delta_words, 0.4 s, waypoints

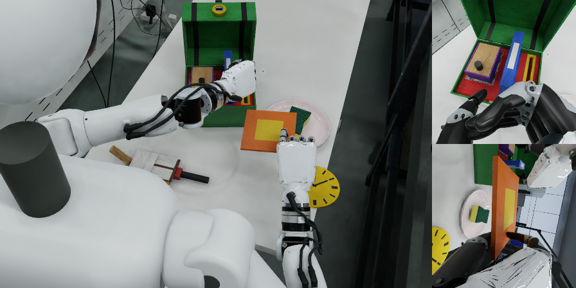R 153 770 649, 6 29 95, -8 -95 30, 7, tips 10 112 189, 8 153 198, -6 116 148, -24 121 145, -43 126 152. L 34 775 839, -18 71 68, 96 0 26, 46, tips 36 96 188, 39 171 198, 43 120 148, 60 122 142, 74 130 132. Camera 938, 0 77 63, 100 0 0

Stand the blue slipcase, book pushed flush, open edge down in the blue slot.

R right 0 tipaway 0 close 7t500500500 L left 2 down 28 away 41 tipaway 0 open 6t500501500i500499500
